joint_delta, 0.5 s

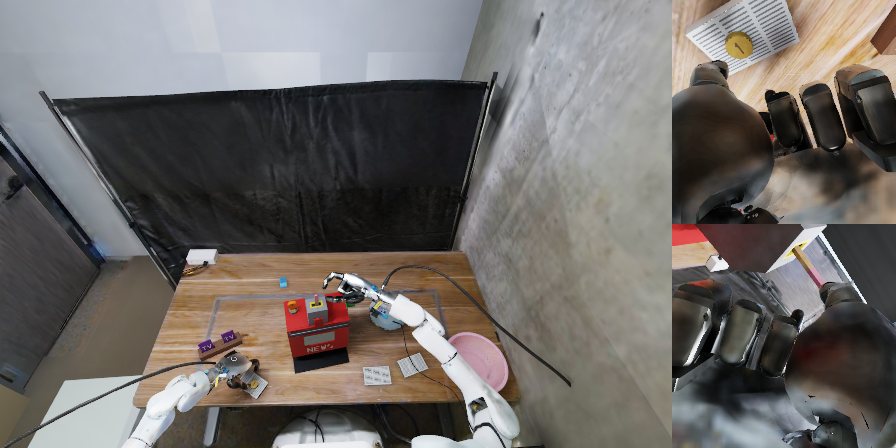R joints -35 -56 -19 -118 34 -1 17, 513 -17 418, -19 97 -13, -98 -19 -2, 27, tips 5 -139 243, 4 -176 243, 13 -140 144, 30 -147 140, 45 -146 122. L joints 98 66 -20 -115 33 -24 -19, 382 276 75, -2 -19 -98, 97 -26 3, 46, tips -43 131 240, -44 188 241, -17 145 148, 0 151 137, 18 158 128. Camera -85 -9 1340, 71 -4 -71, -5 -100 1

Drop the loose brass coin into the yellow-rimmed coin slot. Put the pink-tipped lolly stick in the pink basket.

R523535454468469457463501 L346508667741407302592499i500500500
